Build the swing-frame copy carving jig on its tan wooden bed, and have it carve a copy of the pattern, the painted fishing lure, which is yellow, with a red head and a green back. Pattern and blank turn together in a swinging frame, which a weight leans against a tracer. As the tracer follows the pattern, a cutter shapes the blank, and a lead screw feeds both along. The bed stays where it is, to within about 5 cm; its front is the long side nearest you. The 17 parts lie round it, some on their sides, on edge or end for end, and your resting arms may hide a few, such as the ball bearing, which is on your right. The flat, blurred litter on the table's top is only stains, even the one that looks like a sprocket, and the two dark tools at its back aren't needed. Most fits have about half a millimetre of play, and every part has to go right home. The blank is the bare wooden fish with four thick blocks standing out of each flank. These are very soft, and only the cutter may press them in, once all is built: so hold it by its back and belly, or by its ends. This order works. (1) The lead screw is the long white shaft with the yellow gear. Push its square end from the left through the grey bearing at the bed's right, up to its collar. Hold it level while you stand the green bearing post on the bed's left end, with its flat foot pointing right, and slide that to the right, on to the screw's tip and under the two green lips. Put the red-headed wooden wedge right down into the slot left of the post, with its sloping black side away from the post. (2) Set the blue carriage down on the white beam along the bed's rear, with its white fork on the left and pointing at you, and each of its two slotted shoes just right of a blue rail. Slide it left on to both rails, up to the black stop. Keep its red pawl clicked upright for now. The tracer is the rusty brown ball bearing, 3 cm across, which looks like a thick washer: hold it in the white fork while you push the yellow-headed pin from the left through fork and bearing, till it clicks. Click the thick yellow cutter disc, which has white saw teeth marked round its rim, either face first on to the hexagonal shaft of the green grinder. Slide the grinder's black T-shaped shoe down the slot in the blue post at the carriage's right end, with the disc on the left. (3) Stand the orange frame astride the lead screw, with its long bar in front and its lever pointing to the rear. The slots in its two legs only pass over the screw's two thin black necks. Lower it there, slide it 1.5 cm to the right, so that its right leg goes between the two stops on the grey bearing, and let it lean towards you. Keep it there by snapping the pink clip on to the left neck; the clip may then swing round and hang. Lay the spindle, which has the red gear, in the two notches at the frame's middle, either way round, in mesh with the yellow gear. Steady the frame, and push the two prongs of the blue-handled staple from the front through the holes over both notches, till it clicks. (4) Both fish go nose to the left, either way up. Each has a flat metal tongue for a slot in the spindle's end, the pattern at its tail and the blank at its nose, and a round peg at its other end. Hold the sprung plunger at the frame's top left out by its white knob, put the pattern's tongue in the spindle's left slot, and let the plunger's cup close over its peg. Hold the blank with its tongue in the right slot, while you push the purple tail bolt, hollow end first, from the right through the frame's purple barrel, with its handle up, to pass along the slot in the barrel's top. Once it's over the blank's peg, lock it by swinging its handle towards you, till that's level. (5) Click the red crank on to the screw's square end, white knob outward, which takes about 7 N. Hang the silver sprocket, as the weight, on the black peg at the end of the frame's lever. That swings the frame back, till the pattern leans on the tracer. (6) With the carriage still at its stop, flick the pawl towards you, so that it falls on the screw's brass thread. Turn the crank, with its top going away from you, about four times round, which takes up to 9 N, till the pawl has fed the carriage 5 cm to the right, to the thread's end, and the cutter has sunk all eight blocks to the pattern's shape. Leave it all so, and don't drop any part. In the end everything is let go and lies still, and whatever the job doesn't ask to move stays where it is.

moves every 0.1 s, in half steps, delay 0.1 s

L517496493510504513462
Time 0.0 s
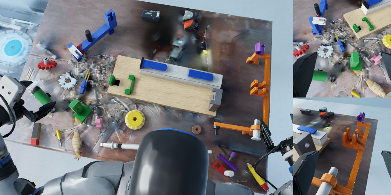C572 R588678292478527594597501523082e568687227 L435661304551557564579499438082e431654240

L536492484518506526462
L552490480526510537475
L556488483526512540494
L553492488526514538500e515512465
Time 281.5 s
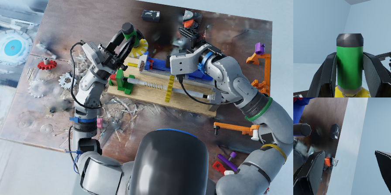C572 R523665344450550571485414549065e575652278 L489651341560454566562473426030e457691271

R505486507 L496498501
R503488506
R500492502
R500494500
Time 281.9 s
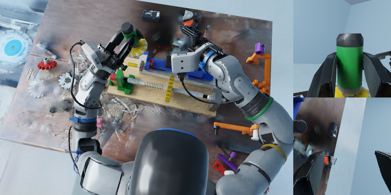C572 R524664345450549572486414549065e575651278 L489651341559454566562474426030e457691271

R500494500
R498494500
R500496500
R500496500
R500496500
R500496500
R500496500
R500496500
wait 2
R506502499508494485500 L513502494510496511490
R512504500514488472500 L527506490518490524490
R518512497516482461500 L544510483525486533490
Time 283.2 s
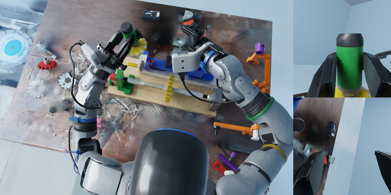C572 R524663345451548573482413546065e576651278 L489650341559454566564478427030e457691271

R522520497514480457500 L552514482526486537490
R529522493511482456500 L554514480526484535490
R531522493509482456500 L555514477526482535490
R539524490506482457500 L559516475526480535490
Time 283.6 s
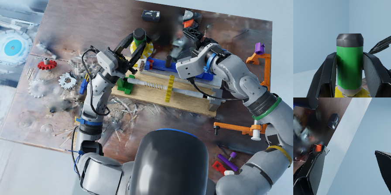C572 R528664344455552572457416534065e578648276 L497652338562456565573503432030e459692269

R543526489504482457500 L559516475528480534490
R552528486501482455500 L561518474526480537490
R558530483499482454500 L561520474524480535490
R569532477495482454500 L561520474524480537490
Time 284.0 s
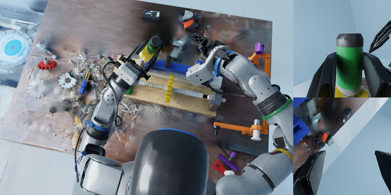C572 R536667342461560570434429524065e580644273 L507655334563459566577528443030e460693268

R575534472491484455500 L561522476522480537490
R580534468487486457500 L556522481520482535490
R580532466486488460500 L552518482517484534490
R564526472487492470500 L538512486514488526490
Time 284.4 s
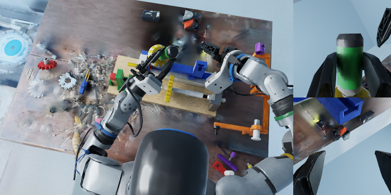C572 R548671338472571564416450519065e582640270 L516658330565465568574552456030e461694268

R564526470484492474500 L535510489512488524490
R568526465482492474500 L535510491512488524490
R573524464482494474500 L533510491512490524490
R573526461480494475500 L533512491512490526490
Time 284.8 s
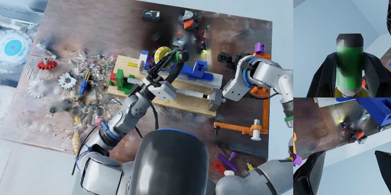C572 R559674333481580557407466516065e584638267 L522660329566470569567566465030e463693270

R572528457478496475500 L531512491512488526490
R572528455478496477500 L531512493512488526490
R571528451474496478500 L531512493512490528490
R571530447470496478500 L531512493513490530490
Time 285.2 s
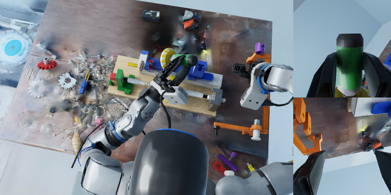C572 R571677326491588547403482515065e585636265 L528662327567476571556578474031e465693273

R561528450473496480500e500504500 L526510496512490526490e522500511
R559530447469496481500 L526512496512488528490e524500512
R553526449471496480500 L526510498515488530490
R542524457473498484500 L522512501512488526490
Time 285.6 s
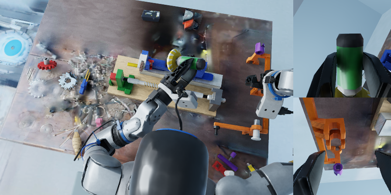C572 R580681318501594533401496513065e585636265 L533664326567483572543589482031e468692275

R524516472482500491500 L524514500512486528490
R512512486490500498500 L526516500513484534490
R505508493 L518510499510488527490
R503508495 L514512502510488523490
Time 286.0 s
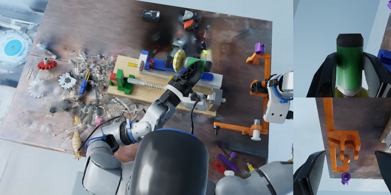C572 R584682314505597525401502512065e584636266 L538666326566490575526596490031e471690279

R501506496 L514512502510486523490
R502506498e498488498 L518508501512486524490
R502506498e497486496 L510504500508490515490
R507510493 L507502503506490511490
